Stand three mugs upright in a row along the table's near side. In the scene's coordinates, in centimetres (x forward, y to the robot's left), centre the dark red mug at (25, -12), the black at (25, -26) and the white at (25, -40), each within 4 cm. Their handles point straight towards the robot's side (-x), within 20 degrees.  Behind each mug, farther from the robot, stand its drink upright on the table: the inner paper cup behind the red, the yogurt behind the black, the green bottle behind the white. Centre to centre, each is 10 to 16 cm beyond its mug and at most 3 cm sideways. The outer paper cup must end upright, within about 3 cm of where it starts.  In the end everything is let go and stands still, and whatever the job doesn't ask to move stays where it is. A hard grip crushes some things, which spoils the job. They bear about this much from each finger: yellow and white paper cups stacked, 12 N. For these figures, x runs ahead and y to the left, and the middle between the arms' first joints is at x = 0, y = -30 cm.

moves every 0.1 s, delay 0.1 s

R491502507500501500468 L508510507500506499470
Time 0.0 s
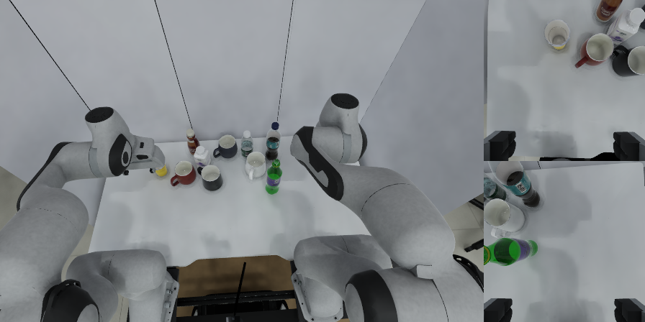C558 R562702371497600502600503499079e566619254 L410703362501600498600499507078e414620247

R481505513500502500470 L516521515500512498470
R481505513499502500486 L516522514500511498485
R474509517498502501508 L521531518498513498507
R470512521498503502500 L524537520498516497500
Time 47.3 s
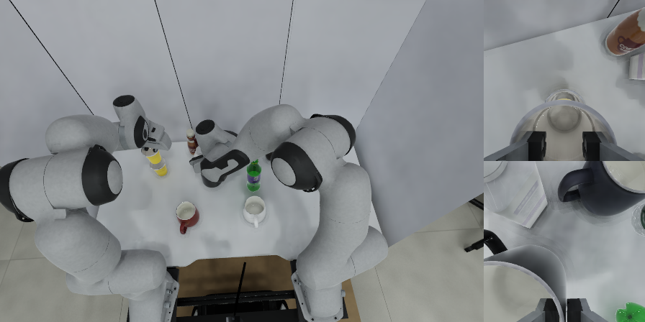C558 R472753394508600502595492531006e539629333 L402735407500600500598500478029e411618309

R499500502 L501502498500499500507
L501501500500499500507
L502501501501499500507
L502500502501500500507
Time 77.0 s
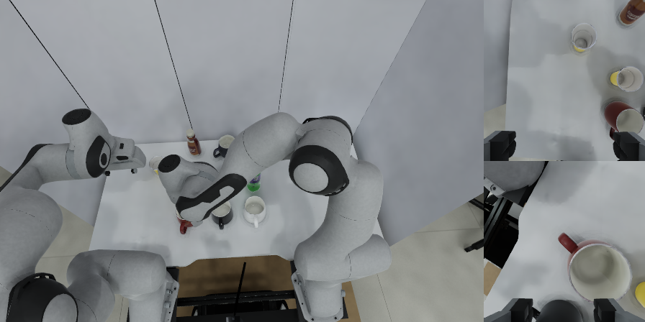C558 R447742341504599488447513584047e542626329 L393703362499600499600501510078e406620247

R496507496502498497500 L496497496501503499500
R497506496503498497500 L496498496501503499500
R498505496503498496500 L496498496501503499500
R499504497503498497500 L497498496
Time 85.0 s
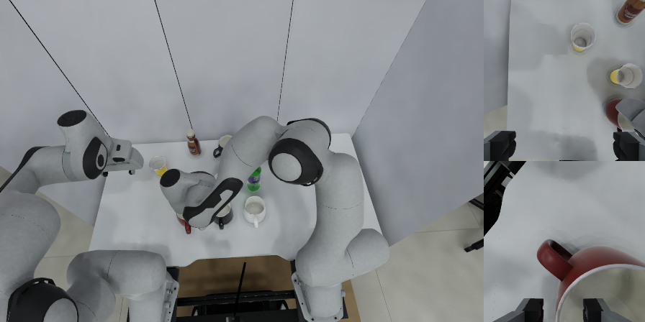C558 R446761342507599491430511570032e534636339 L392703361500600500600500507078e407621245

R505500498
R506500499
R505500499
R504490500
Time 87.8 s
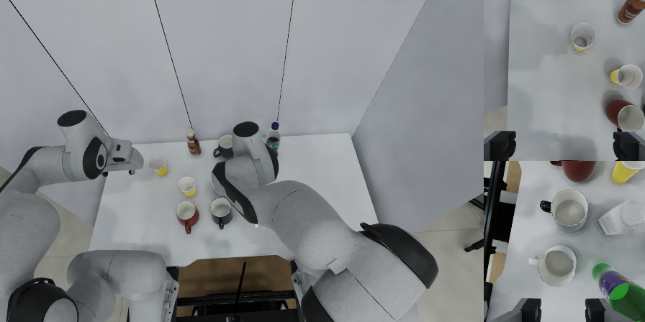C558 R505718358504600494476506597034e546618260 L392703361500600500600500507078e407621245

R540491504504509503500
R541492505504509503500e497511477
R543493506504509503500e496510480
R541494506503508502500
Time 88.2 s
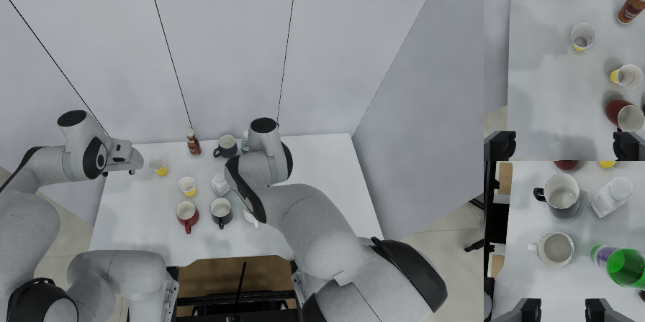C558 R515716360502600496486504599034e547620255 L392703361500600500600500507078e407621245

R537495505503507501500
R532496504503505500500
R528497503503504500500
R525497502503503499500
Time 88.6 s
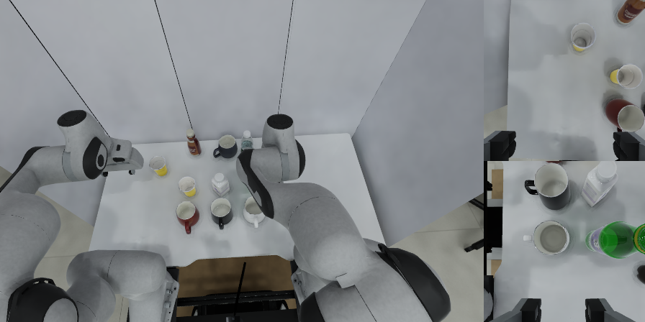C558 R524714362499600497495503600034e547621254 L392703361500600500600500507078e407621245

R523498501503502499500
R521498501502501499500
R521498501502501499500
R519498500
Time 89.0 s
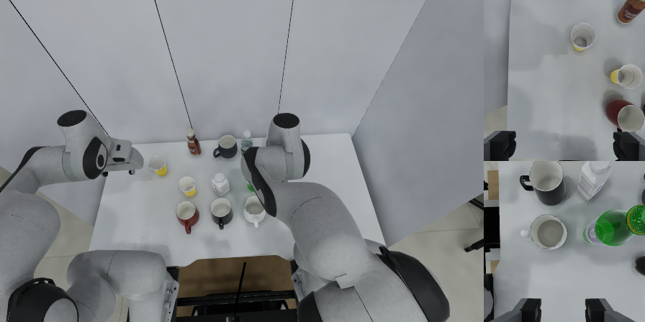C558 R527714363499600498498502600034e546621253 L392703361500600500600500507078e407621245

R518498500502501499500
R517498500
R515498499
R513498499
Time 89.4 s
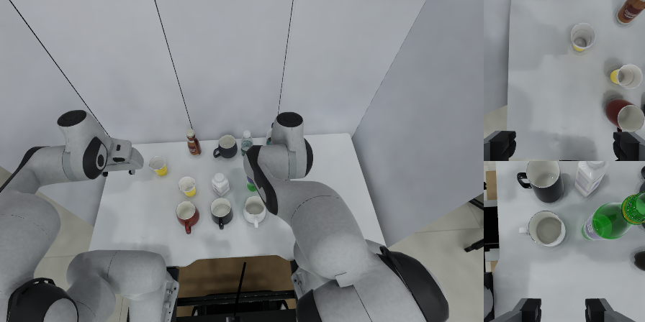C558 R530714364499600498500502600034e546621253 L392703361500600500600500507078e407621245

R512498498
R511498498
R511499498
R511499498
R510499498
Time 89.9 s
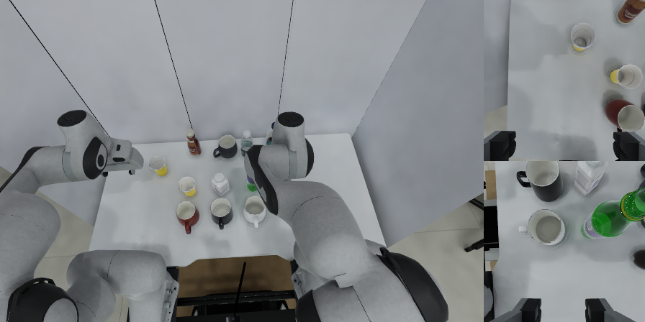C558 R531714364500600498500502600034e546622253 L392703361500600500600500507078e407621245

R507499499
R503499499
hold
R497500500
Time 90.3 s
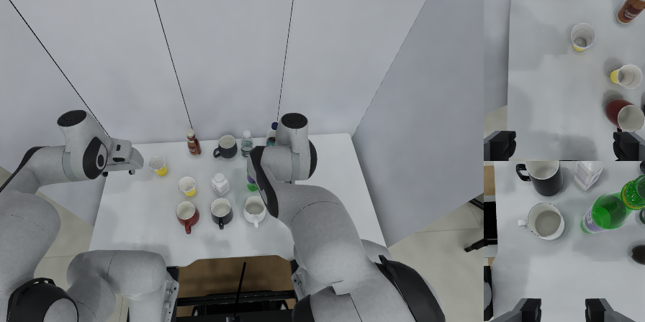C558 R534713364501600500499500600034e544623251 L392703361500600500600500507078e407621245

R497501501
R497501501
R497501501
R497501501
R497501501
R497501501
R497501501
R497501501
R497501501
R497501501
R497501501
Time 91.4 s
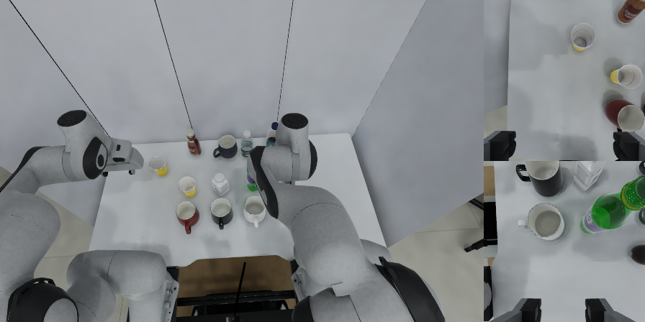C558 R533713364501600500500500600034e544623250 L392703361500600500600500507078e407621245

R498501501
R498501501
hold
hold
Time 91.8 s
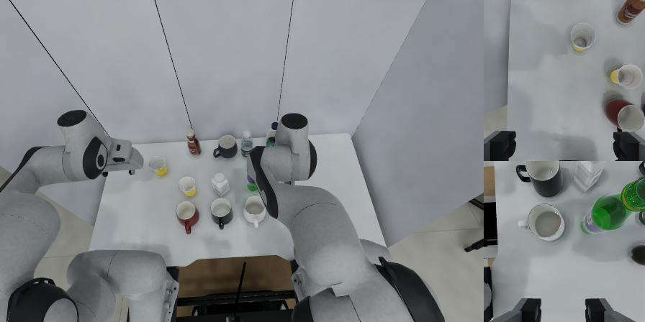C558 R533713364501600500500500600034e544623250 L392703361500600500600500507078e407621245

hold
hold
hold
hold
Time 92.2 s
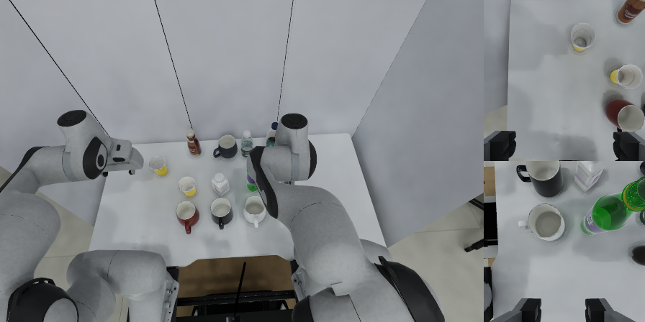C558 R533713364500600500500500600034e544623250 L392703361500600500600500507078e407621245

done
